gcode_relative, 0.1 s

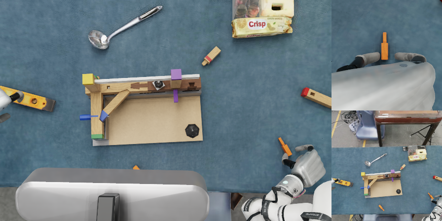R 265 -439 23, 45 22 -87, 46 -89 1, 31, tips 4 98 118, -9 125 147, -17 78 93, -35 75 87, -51 83 81. L 374 367 213, -1 -28 -96, 74 -64 18, 41, tips 0 87 125, 19 123 151, 18 81 75, 34 84 74, 51 87 68. Camera 226 -42 1136, 15 0 -99, 0 -100 0

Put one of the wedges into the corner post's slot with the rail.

T1 G91 G1 X0.6 Y0.0 Z-3.0 A0.0 B0.0 C0.0 S36.6
T2 G91 G1 X0.0 Y0.0 Z0.0 A0.0 B0.0 C0.0 S42.9
